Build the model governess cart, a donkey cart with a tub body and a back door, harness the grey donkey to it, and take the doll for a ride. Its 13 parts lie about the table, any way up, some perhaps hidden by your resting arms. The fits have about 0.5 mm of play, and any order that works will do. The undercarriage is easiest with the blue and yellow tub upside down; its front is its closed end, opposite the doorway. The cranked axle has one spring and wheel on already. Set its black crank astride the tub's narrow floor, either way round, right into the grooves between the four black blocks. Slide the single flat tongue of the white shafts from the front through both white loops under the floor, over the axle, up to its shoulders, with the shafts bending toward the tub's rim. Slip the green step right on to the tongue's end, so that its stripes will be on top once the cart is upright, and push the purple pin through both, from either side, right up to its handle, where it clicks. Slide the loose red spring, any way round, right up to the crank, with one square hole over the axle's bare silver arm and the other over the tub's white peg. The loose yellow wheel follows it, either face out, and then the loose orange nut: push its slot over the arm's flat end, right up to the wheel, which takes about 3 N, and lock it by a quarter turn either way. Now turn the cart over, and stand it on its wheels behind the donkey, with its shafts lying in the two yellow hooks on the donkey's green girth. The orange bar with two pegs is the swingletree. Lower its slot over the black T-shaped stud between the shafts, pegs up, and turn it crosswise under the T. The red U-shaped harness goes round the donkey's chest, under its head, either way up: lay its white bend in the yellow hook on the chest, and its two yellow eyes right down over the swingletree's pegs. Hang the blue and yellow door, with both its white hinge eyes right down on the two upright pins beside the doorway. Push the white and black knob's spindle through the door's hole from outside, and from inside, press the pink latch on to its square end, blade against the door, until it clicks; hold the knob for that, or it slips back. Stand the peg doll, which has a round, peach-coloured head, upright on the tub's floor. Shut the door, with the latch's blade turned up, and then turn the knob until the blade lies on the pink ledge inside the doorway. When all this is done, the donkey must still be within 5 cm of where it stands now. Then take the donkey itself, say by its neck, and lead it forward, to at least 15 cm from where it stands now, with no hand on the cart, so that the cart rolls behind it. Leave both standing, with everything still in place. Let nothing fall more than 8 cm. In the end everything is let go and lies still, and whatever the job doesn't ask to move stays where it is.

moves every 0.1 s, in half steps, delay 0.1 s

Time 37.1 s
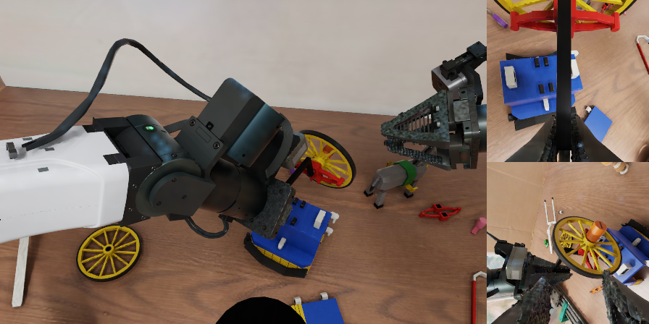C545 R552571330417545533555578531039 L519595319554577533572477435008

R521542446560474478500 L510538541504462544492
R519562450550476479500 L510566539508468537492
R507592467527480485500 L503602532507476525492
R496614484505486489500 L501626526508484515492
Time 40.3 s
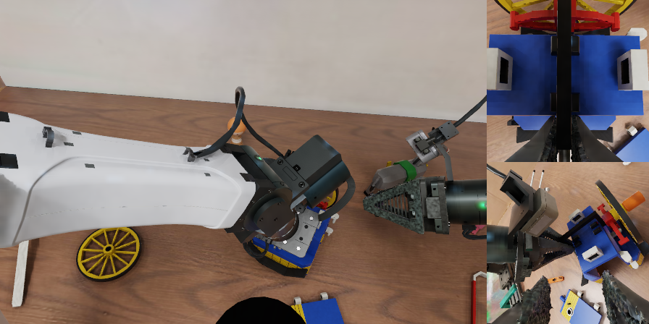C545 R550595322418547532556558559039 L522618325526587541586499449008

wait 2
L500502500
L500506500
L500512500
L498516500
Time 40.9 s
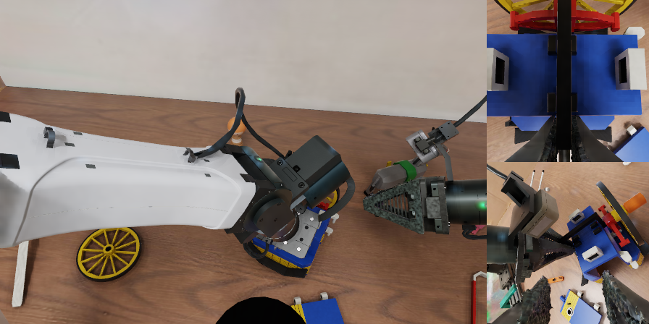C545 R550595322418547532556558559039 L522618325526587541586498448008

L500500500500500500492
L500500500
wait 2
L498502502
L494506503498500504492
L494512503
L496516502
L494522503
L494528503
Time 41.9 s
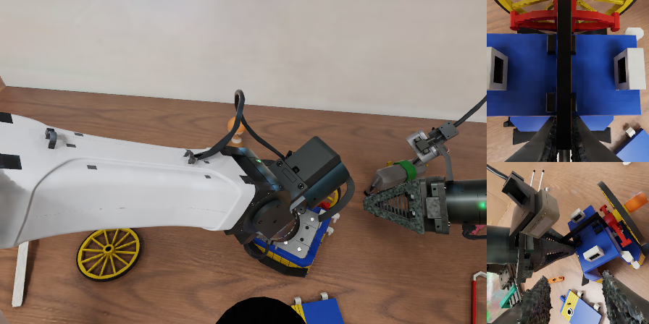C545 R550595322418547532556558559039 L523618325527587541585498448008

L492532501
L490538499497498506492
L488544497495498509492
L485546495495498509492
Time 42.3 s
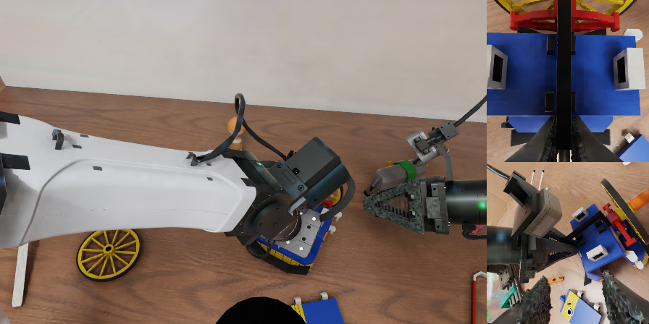C545 R550595322418547532556558559039 L524619326529585543585497448008

L481548492493498509492
L481552490493500511492
L479550488491500511492
L500500500500500500492
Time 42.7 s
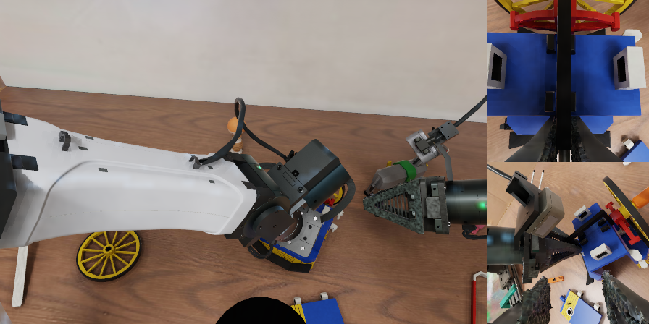C545 R550595322418547532556558559039 L525619327531584544585496448008

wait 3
L500494500
L500488500
L500482500
L500476500
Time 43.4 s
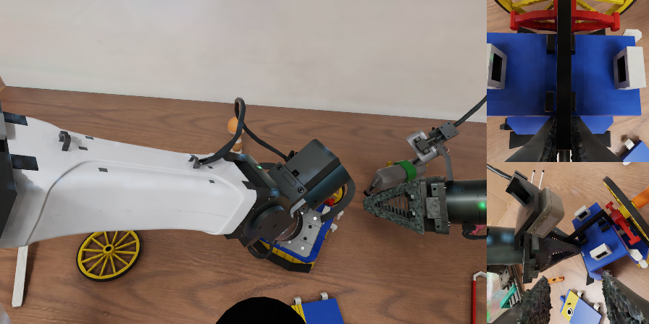C545 R550595322418547532556558559039 L525619327530584544585496448008

L502476502
L504478502
L504478504
L504478504
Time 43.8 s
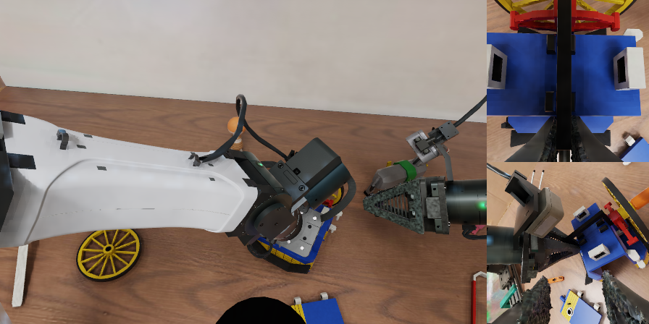C545 R550595322418547532556558559039 L525619327529585543585497448008

L504478504
L504478504
L506478503503500494492
L506480503503500494492
L506480503503500494492
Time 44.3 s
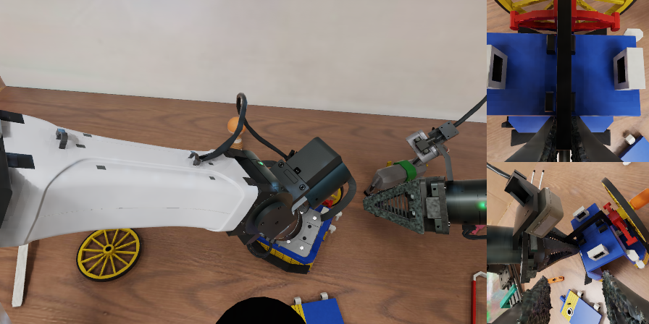C545 R550595322418547532556558559039 L524619326529586543585498448008

L506480503503500494492
L506480503503500494492
L504484504
L504492504
L502498504
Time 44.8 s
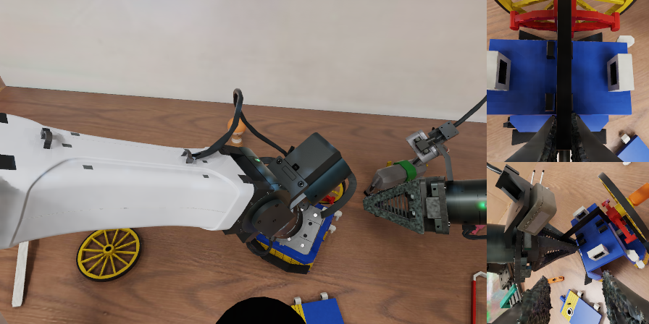C545 R550595322418547532556558559039 L525617326531585544585496448008

hold
hold
hold
hold
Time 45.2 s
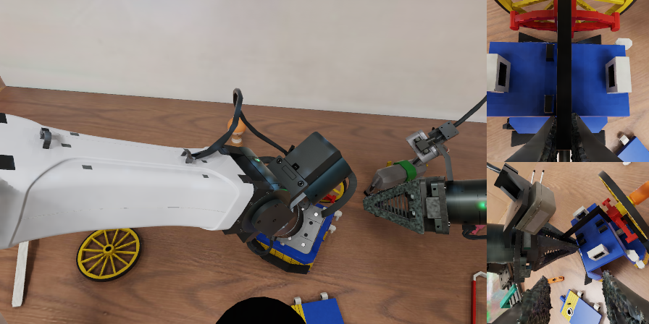C545 R550595322418547532556558559039 L525616327531584544585496448008

L496504500496500504492
L494506501495500509492
L490510501491502511492
L488518501489502513492
L490524501491502511492
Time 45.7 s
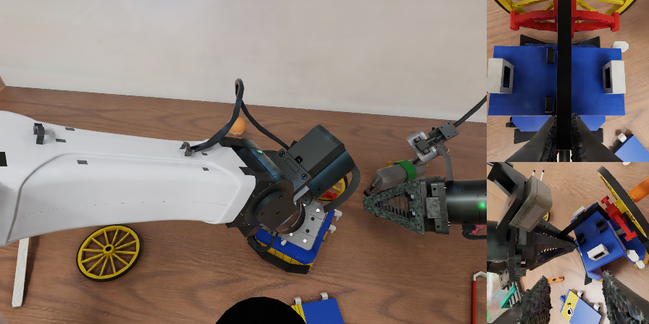C545 R550595322418547532556558559039 L525614327530585543585496448008

L494528499493502511492
L494532497493502511492
L492532497495500511492
L492532497495500509492
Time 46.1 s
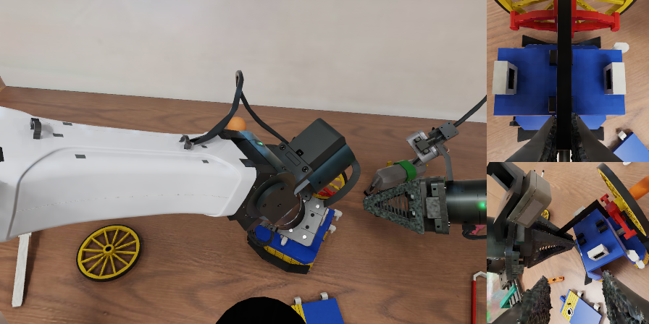C545 R550594322418547532556558559039 L525614327529586542585497447008

L492526497495500507492
L492518497497500506492
L494512499
L496506498
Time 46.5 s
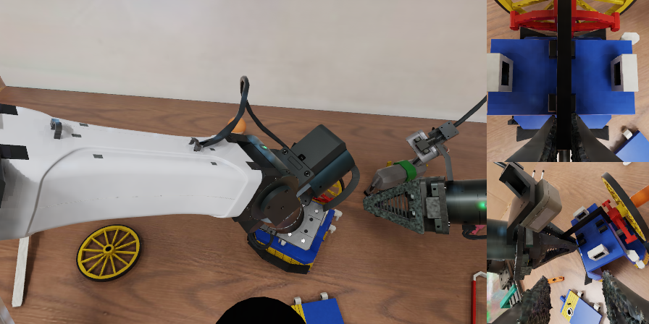C545 R550594322418547532556558559039 L524617327527588540585498447008

L498504500
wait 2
L498506500
L498512500
L498512500
L498510500
L496508498
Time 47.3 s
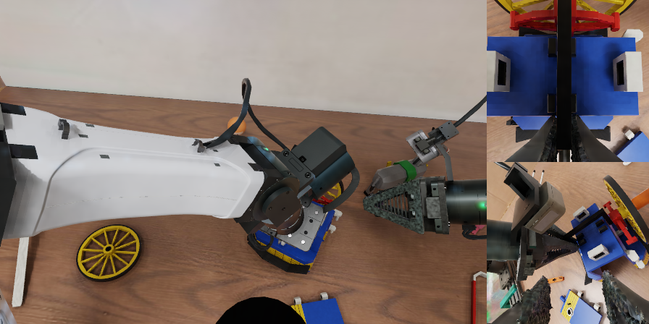C545 R550594322418547532556558559039 L524617327526588540585499447008

L496508498
L496508498
L496508498
L496508498
L496506498
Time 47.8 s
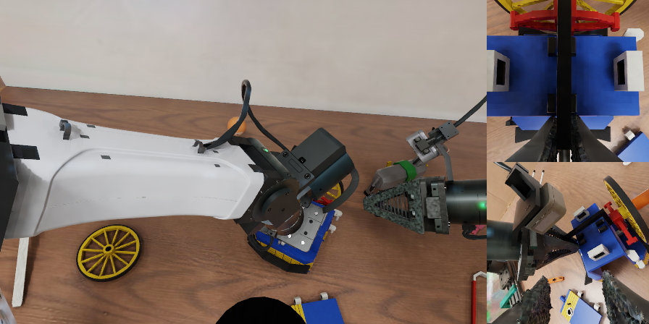C545 R550594322418547532556558559039 L524618327526588540585498447008

L498504500
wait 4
L498504500
L498508500
L498514500
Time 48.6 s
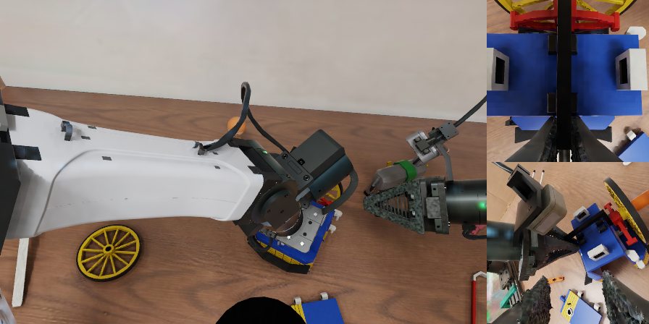C545 R550594322418547532556558559039 L524618327526588540585498447008

L498518498
L496524498
L500500500500500500492
L500500500
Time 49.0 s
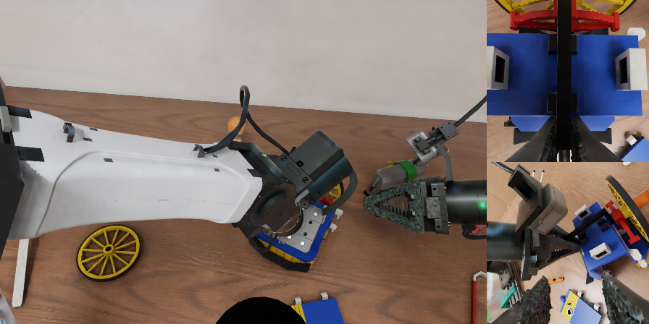C545 R550594322418547532556558559039 L525619327528587541585498447008

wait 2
L498502500
L496506502496502504492
L496510500
L498516500
L498522500
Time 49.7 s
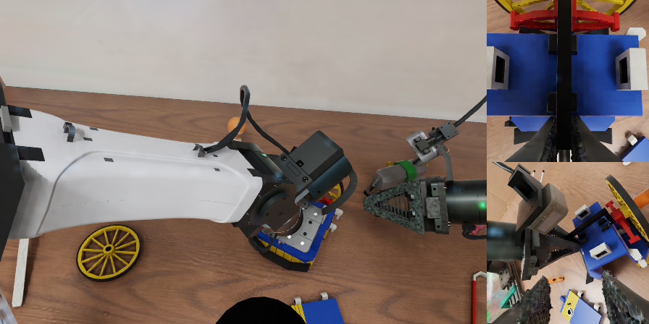C545 R550594322418547532556558559039 L524619328527587541585499447008

L498528500
L498532500
L496538498
L500500500500500500492
